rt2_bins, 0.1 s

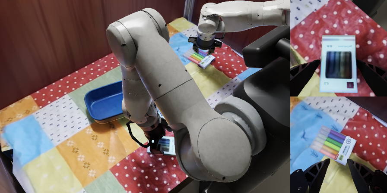R 474 -329 80, 18 -25 -95, -81 -59 1, 44. L 246 100 16, -23 -25 -94, -72 69 0, 82. Camera -119 460 933, 50 -38 -78, -60 -80 0

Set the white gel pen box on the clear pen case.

0 128 128 128 128 128 128 119 129 128 129 128 128 129 127
